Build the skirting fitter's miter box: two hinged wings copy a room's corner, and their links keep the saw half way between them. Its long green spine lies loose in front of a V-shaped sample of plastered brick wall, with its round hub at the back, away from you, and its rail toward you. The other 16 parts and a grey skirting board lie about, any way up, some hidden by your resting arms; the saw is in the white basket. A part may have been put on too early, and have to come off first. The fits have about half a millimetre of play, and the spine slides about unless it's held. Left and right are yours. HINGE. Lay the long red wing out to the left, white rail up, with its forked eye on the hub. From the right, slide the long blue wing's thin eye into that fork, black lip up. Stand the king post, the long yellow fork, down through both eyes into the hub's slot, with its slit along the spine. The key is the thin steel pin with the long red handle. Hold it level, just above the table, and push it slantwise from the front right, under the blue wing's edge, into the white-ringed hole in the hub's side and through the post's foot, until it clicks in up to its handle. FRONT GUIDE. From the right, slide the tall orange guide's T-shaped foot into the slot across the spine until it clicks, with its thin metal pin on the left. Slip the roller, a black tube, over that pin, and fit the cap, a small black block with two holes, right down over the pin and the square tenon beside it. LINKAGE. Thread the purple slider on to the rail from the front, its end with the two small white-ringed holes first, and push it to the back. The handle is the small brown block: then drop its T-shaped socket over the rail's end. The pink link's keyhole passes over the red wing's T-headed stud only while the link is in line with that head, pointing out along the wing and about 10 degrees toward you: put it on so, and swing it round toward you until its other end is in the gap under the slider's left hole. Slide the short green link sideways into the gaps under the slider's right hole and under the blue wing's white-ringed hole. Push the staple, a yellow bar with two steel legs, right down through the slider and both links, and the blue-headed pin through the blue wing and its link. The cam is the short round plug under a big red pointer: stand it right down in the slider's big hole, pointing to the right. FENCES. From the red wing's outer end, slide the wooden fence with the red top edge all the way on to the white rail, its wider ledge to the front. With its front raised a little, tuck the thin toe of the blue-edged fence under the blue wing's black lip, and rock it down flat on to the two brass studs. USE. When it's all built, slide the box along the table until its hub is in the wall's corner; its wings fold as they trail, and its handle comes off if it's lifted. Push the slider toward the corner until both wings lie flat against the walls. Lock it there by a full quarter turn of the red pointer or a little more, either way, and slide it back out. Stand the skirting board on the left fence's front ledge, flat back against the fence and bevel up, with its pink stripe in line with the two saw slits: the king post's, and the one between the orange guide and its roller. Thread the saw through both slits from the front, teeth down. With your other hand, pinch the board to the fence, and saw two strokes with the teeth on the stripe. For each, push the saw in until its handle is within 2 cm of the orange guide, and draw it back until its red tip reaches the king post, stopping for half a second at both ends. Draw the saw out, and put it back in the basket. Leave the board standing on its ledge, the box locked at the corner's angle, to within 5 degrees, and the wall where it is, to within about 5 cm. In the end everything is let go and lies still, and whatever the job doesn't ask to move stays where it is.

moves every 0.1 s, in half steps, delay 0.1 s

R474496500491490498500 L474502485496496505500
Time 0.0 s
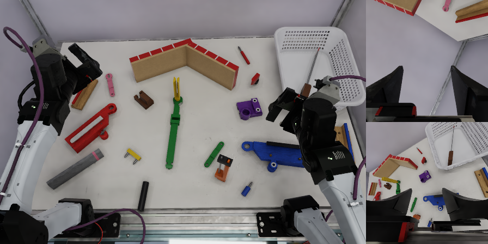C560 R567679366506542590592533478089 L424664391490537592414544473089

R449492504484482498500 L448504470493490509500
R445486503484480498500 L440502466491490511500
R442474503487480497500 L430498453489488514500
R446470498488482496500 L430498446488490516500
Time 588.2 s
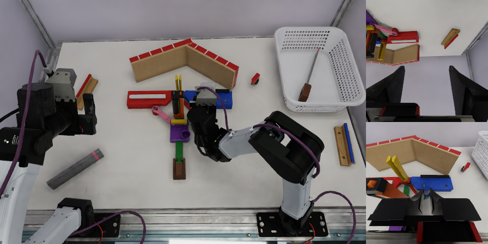C560 R511710396503518598600498497015 L426669355506564576400500507084

R499496502
R499496502
hold
hold
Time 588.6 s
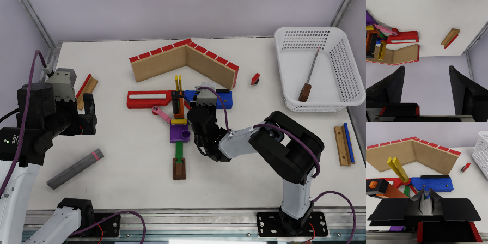C560 R511709396503517598600499497015 L426669355506564576400500507084

hold
R499490504502500501490
R498482506503500502490
R498482506
R498482506
R498484506
R498486506
R496488505
R496492505
R498494506
R498496503
R499498504
hold
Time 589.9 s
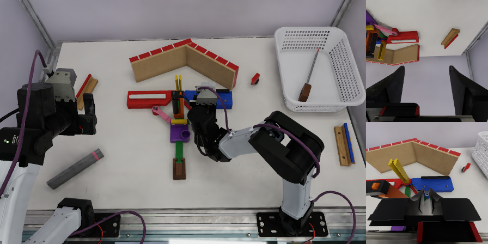C560 R511708396503517599600500497015 L426669355506564576400500507084

hold
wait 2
R500504503
R502508501498500499490
R502512501
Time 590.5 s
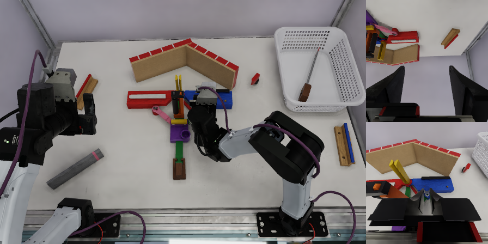C560 R511708396503516599600501497015 L426669355506564576400500507084

R500514500
R500516500
R500518500
R500518500
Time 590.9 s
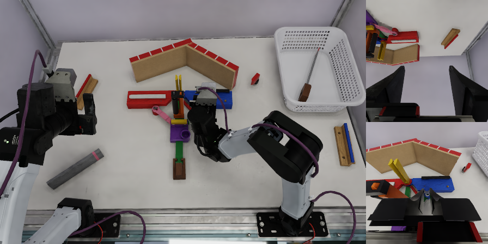C560 R510709396503516599600501497015 L426669355506564576400500507084

R500518500
R501520498
R501520498
R501518498
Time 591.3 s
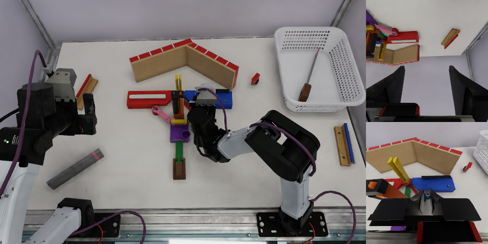C560 R510710397503516599600501497015 L426669355506564576400500507084

R502518497
R501520496495498496490
R501520496495498496490
R501520496495498496490
R502520497495498496490
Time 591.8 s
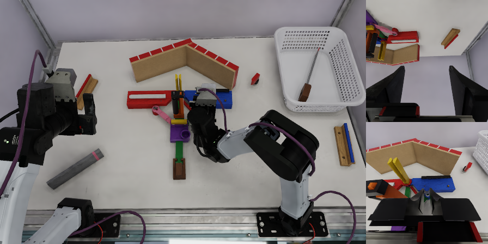C560 R510710397503515599600502496015 L426669355506564576400500507084

R501520496495498496490
R501518496495496496490
R501518496495496496490
R501518496494498495490
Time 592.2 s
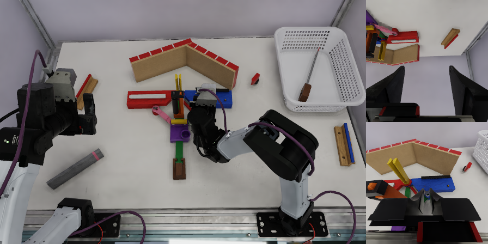C560 R510710397504514599600502496015 L426669355506564576400500507084

R501518496494498495490
R501518496494498495490
R501518496494498495490
R501518496494498495490
R501516496494498495490
R501514496495498496490
R500514497495498496490
R500514497495498496490
R501514496495498496490
R500514497495498496490
R500514497495498496490
R501514496495498496490
R500514497495498496490
R500514497495498496490
R501514496495498496490
R500506497495496496490
R500500497495496496490
R500492497495496496490
R500484497495496496490
R498474499
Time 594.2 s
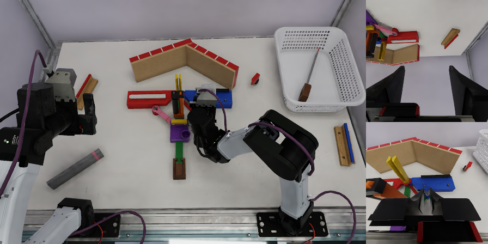C560 R511712397503517599600500497015 L426669355506564576400500507084

R499454502
R499446502508502503490
R499440504511504506490
R501440506512504507490
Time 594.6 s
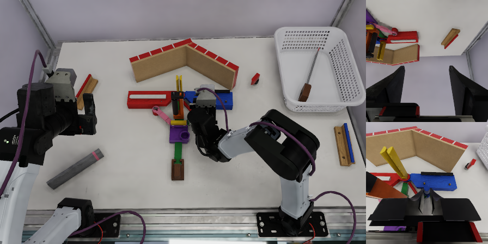C560 R511715396501522598600497500015 L426669355506564576400500507084

R499442507512504507490
R499444507512504507490
R499446507514504508490
R499448507514504508490
R499450507514504508490
R499448507514506508490
R499448507514504508490
R499450507514504508490
R499448507514504508490
R499450507512504507490
R499450507511506509490
R501454506511506509490
R501462506511506509490
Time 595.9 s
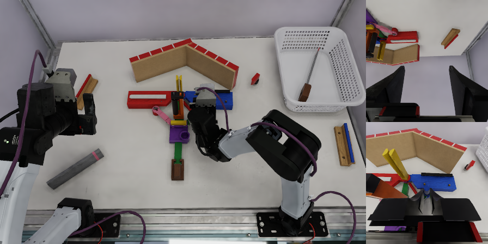C560 R511713396500521598600497500015 L426669355506564576400500507084

R499474504508504506490
R496486505506502505490
R495494504
R493496502
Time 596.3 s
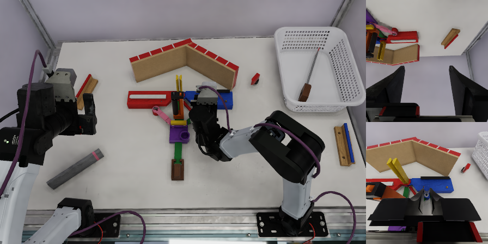C560 R511709397502517599600499498015 L426669355506564576400500507084

R494500501
R494502501
R496504499
R496504499
